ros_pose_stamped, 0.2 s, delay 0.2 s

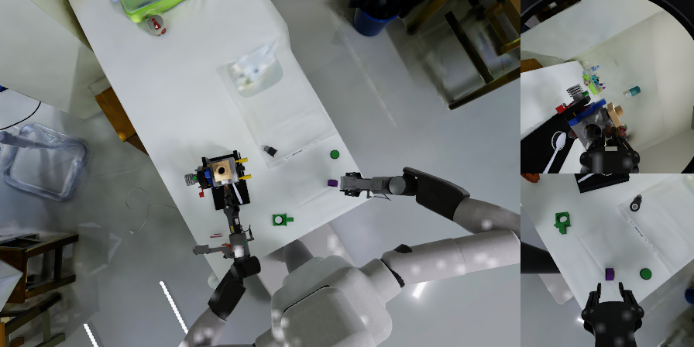R 208 -307 64, 31 40 -86, 78 -63 -1, 41. L 413 66 199, 94 -35 1, -16 -41 90, 14. Camera 352 -34 1318, 5 -2 -100, -55 -84 -1
right_pose: {position: {x: 0.2081, y: -0.3070, z: 0.0638}, orientation: {x: -0.871, y: -0.417, z: -0.233, w: 0.116}}
right_gripper: {position: 0.0414}
left_pose: {position: {x: 0.4132, y: 0.0659, z: 0.1991}, orientation: {x: 0.655, y: 0.261, z: 0.524, w: 0.478}}
left_gripper: {position: 0.0144}

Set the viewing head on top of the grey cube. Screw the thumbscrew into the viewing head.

right_pose: {position: {x: 0.2080, y: -0.3071, z: 0.0638}, orientation: {x: -0.871, y: -0.416, z: -0.233, w: 0.116}}
right_gripper: {position: 0.0418}
left_pose: {position: {x: 0.4159, y: 0.0645, z: 0.1994}, orientation: {x: 0.679, y: 0.189, z: 0.573, w: 0.418}}
left_gripper: {position: 0.0000}
